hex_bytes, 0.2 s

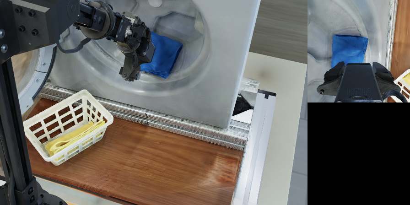R -25 519 560, 18 84 51, -29 54 -79, 52. Camera 673, 0 75 66, 100 0 0

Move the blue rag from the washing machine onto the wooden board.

8058078FE7F28027FF000
